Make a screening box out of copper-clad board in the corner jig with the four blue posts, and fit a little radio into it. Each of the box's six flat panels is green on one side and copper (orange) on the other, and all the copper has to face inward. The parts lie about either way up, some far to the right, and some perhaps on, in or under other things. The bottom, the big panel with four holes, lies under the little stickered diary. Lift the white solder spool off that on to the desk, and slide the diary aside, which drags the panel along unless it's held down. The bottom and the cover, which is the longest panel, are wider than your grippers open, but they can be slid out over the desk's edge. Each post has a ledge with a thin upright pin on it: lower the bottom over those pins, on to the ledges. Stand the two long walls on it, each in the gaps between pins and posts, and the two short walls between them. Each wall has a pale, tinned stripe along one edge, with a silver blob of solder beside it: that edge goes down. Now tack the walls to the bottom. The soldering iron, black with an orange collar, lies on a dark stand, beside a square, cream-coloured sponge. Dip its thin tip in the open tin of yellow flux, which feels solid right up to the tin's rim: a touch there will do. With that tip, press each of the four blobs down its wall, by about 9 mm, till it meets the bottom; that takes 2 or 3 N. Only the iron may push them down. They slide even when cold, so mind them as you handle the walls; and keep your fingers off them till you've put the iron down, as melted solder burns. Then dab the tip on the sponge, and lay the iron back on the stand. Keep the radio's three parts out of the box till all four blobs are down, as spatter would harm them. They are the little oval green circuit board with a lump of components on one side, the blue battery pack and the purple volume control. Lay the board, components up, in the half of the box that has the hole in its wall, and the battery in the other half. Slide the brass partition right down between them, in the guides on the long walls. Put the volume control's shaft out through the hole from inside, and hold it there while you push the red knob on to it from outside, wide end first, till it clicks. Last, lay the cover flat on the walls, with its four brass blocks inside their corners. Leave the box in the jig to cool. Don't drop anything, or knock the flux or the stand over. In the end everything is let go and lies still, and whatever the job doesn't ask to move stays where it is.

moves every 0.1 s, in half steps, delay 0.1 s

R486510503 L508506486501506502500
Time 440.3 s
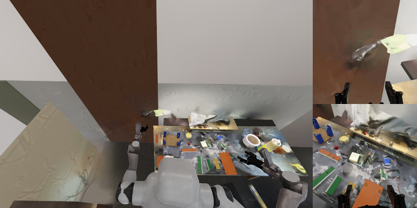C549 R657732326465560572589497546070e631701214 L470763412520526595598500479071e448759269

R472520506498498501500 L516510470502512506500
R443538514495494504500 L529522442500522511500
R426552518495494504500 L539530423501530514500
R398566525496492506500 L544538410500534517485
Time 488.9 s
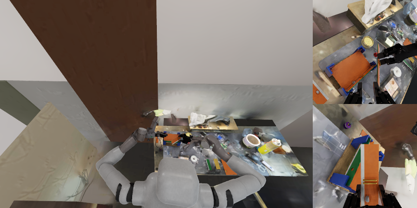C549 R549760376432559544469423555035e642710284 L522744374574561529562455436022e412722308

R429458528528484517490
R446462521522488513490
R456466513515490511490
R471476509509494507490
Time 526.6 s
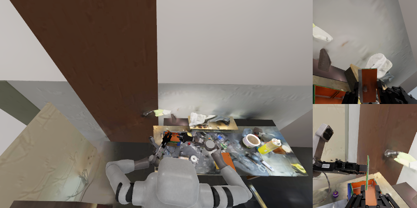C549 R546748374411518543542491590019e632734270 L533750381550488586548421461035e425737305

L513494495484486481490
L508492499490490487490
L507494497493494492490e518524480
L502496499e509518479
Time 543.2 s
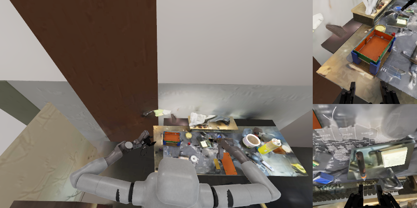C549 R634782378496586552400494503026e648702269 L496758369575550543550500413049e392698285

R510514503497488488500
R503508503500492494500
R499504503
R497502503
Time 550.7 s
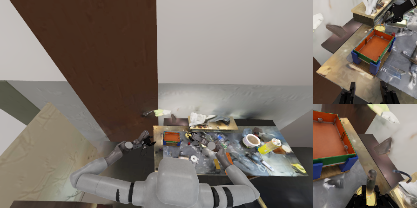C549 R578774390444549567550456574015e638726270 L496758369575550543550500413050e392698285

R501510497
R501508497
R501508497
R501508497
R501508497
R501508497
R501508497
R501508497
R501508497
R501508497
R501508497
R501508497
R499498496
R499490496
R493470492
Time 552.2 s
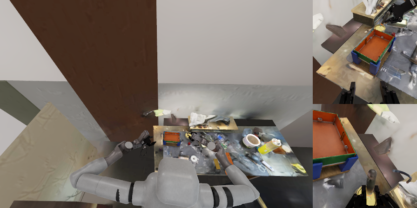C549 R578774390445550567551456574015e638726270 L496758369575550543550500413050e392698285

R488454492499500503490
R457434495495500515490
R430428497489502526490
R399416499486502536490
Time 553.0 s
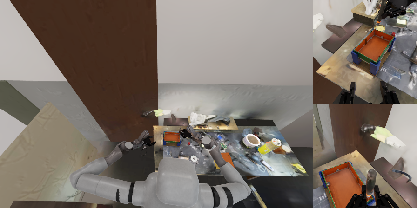C549 R548754388431542559564496577015e629735276 L496758369575550543550500413050e392698285

R394478498479502534490
R415486501481502529490
R428490498483502524490
R453506501491502514490
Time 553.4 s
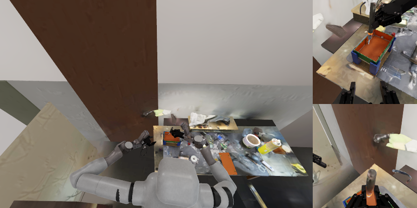C549 R530752387425536555564520574015e617744280 L496758369575550543550500413050e392698285

R468520500495500508490
R485530500
R493530498
R497524499
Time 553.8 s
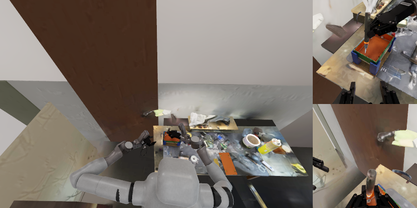C549 R526758387424535554563524574015e613747280 L496758369575550543550500413050e392698285

R497518497
R496506500
hold
R498494501
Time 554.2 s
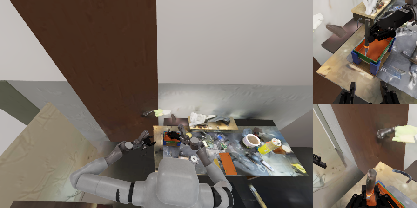C549 R526761387424535554563524574015e613747280 L496758369575550543550500413050e392698285

R498494501
R498494501
R498494501
R498494501
R498494501
R498496501
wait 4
R500502500
R498508501
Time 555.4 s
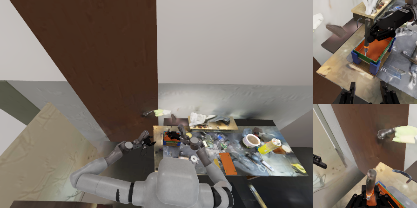C549 R526760387423535554563524574015e613748280 L496758369575550543550500413050e392698285

R500514500
R500516500
R502514499
R500514500
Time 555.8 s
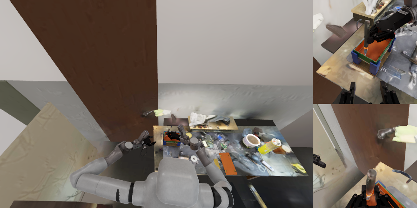C549 R526762387423534554563524574015e613748279 L496758369575550543550500413050e392698285

R500516500
R501518497
R502518499
R502518499
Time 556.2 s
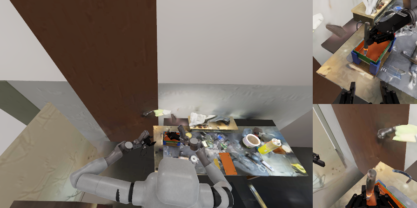C549 R525763387423534554563524574015e613748279 L496758369575550543550500413050e392698285

R502516499
R502514499
R502510499
R502510499
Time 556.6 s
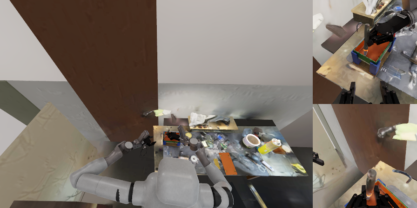C549 R525764387423534554563524574015e613748279 L496758369575550543550500413050e392698285

R502510499
R502510499
R502510499
R502510499
R502510499
R502510499
R502510499
R501510497
R501510497
R502510499
R502510499
R502500499
R504492499
R504480499
R504468500
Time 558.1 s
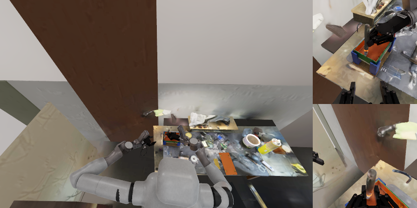C549 R525764387423535554563525574015e613748279 L496758369575550543550500413050e392698285

R508452503
R510442505
R510448505501498502490
R510460503498496501490
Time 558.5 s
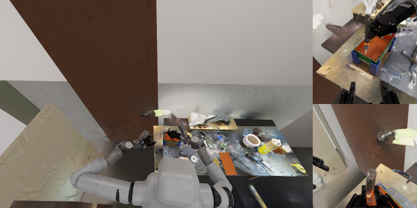C549 R526755387423535553562525574015e614746281 L496758369575550543550500413050e392698285

R514480497489492498490
R514488492481488497490
R521494494474486495490
R523494493472486494490
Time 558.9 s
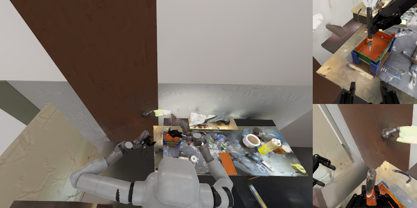C549 R528753384419543541556535575015e616743286 L496758369575550543550500413050e392698285

R522494496477490496490
R516494496483494496490
R509512495490496497490
R502522495
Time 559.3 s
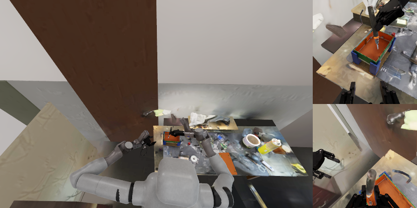C549 R531753383418549530553543573015e618740291 L496758369575550543550500413050e392698285

R502534495
R500536494
R500530496e509494496
R500524496e510492498
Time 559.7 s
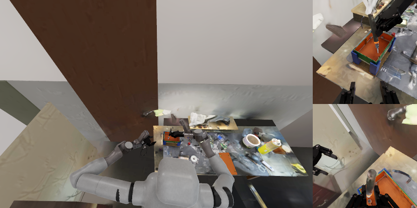C549 R530759382418549530553543573015e618740290 L496758369575550543550500413050e392698285

R504512499
hold
hold
hold
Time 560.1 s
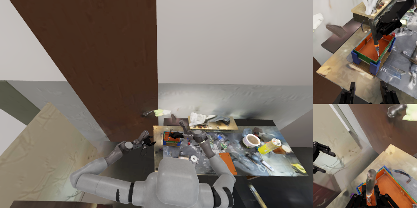C549 R531761382418550530553543573015e619739290 L496758369575550543550500413050e392698285

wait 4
R502504499
R501510497497500499490
R501514497
R501514497
R499512498
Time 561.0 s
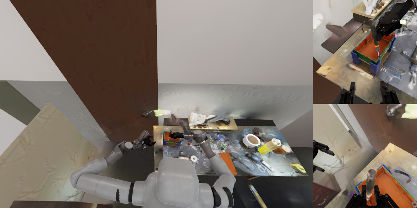C549 R531762382419550530553543573015e619739290 L496758369575550543550500413050e392698285

R499512498
R499512498
R499514498
R499516498
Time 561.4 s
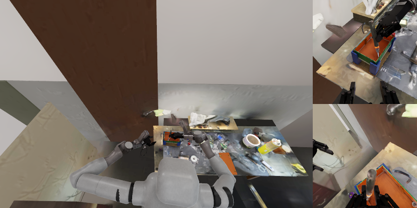C549 R531764382418550530553543573015e619739289 L496758369575550543550500413050e392698285

R499516498
R499516498
R500516500
R500514500
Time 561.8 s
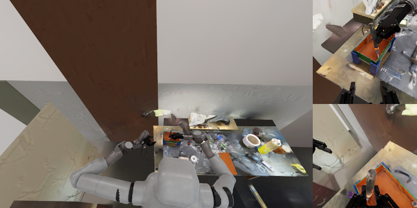C549 R531765382418549530553544573015e619739289 L496758369575550543550500413050e392698285

R501512497
R501512497
R501512497
R501512497
R501512497
R501512497
R501512497
R501512497
R501512497
R501512497
R501512497
R501512497
R501512497
R501512497
R502502499
R502494499
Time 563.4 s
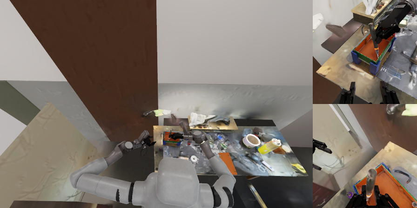C549 R531765382418549530553544573015e619739289 L496758369575550543550500413050e392698285

R503482501
R501472502
R503452507
R504438511
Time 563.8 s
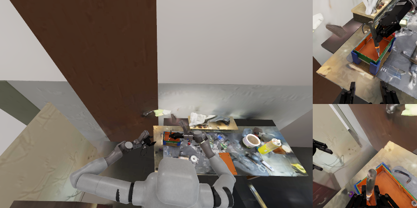C549 R531762382419551529553544572015e619738291 L496758369575550543550500413050e392698285

R507444512507498497490
R506456510513496495490
R509476507520490486490
R510488505527486481490
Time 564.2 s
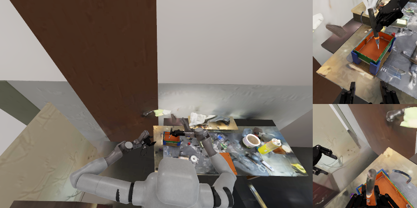C549 R533754384421553530553535577015e622735293 L496758369575550543550500413050e392698285

R515490505538482472490
R517492506546478465490
R517490504546476463490
R517492504544476465490
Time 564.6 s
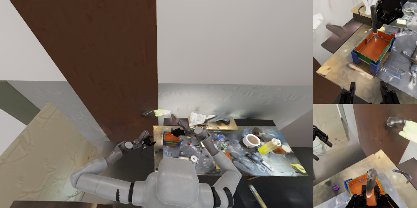C549 R537754385429560537545499589015e627728294 L496758369575550543550500413050e392698285

R515492505538478470490
R514494503532480472490
R510492505526484479490
R507492502519486484490
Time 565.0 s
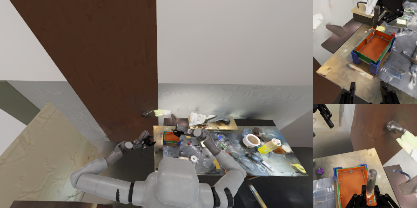C549 R540753386436564542529470591015e631723294 L496758369575550543550500413050e392698285

R507508502513492490490
R506522504509494495490
R507534502
R508534503
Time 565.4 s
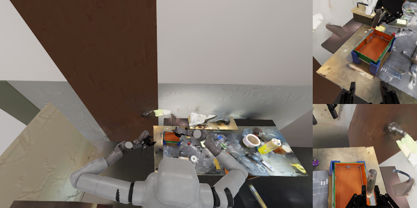C549 R541757387437564543523462590015e632722294 L496758369575550543550500413050e392698285

R503526503
R503520501
R498508501
hold
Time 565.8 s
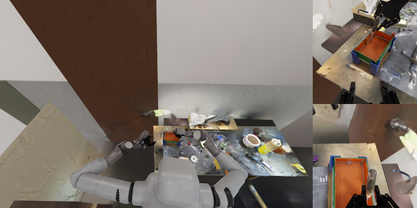C549 R542761387437565543523462590015e632723293 L496758369575550543550500413050e392698285

R498498501
hold
hold
R498496501
R498496501
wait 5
R498504505
R498510507
R500514504
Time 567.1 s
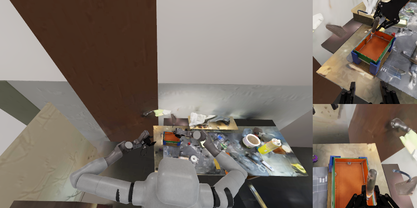C549 R542762388437564543523462590015e631724293 L496758369575550543550500413050e392698285

R501514502
R500516500
R502516499
R501516497
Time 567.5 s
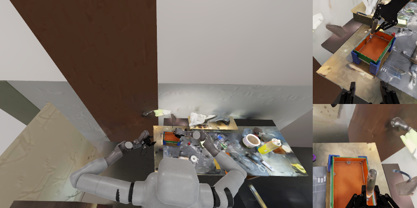C549 R541763388437564544523462589015e631724294 L496758369575550543550500413050e392698285

R501518497
R501518497
R501518497
R501516497
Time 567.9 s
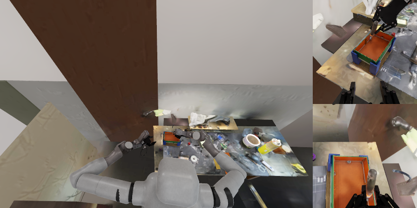C549 R541765388437564544523462589015e631725293 L496758369575550543550500413050e392698285

R501514497
R501514497
R504514499
R504512499
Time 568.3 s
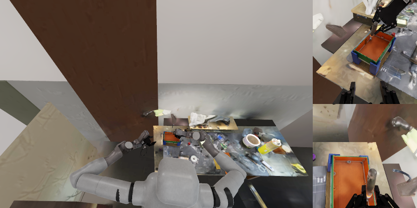C549 R541765388436563544523461589015e630725293 L496758369575550543550500413050e392698285

R504512499
R504512499
R504512499
R504512499
R504512499
R504512499
R506512498
R506512498
R506512498
R504512499
R503504497
R503494497
R502484495
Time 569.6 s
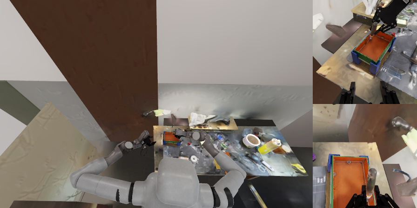C549 R541765388437564543523462590015e630725294 L496758369575550543550500413050e392698285

R500474496
R495456498
R494444496
R493446494
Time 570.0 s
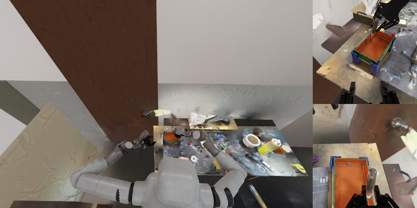C549 R541759387437565543523463590015e631723294 L496758369575550543550500413050e392698285

R497456493
R510474481
R521486470
R529494459
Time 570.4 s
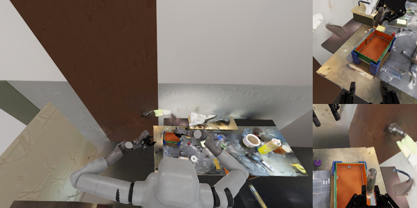C549 R542753384437564543523462590015e634721292 L496758369575550543550500413050e392698285

R529494454
R523498465e519496460
R517504476e512500470
R508518488
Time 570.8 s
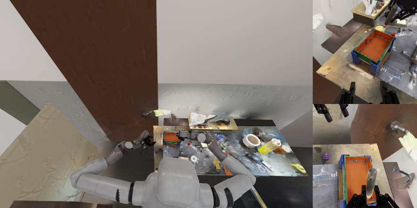C549 R547753377437564543523462590015e638719285 L496758369575550543550500413050e392698285

R507528497
R507534502
R505536502
R503528503
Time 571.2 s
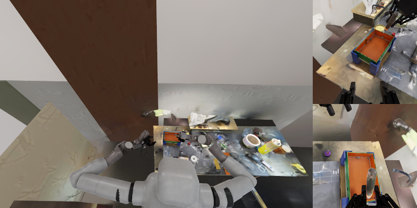C549 R548759377437564544523462590015e638720283 L496758369575550543550500413050e392698285

R501520502
R501510502
hold
hold
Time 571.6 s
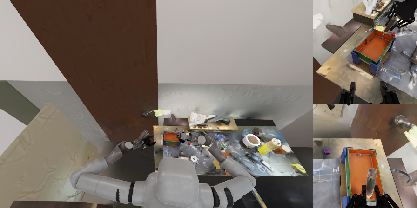C549 R548762377437565543523462590015e638721283 L496758369575550543550500413050e392698285

hold
R497504499
R499510496
R499512496
R499512498
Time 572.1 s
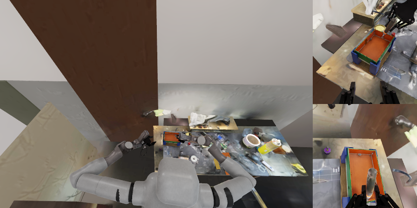C549 R548763377437564543523462590015e638721283 L496758369575550543550500413050e392698285

R500512500
R500512500
R501514497
R501514497
